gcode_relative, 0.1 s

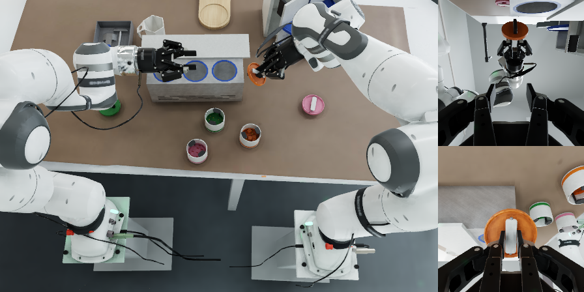R 453 -135 167, -7 63 -77, -100 -9 2, 19. L 425 78 250, 7 -100 0, 100 7 0, 48. Camera -187 -27 1094, 37 1 -93, 6 -100 1

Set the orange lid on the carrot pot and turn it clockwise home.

T1 G91 G1 X-3.0 Y19.0 Z12.6 A6.6 B0.6 C-0.1 S0.0
T2 G91 G1 X0.0 Y0.0 Z0.0 A0.0 B0.0 C0.0 S47.8
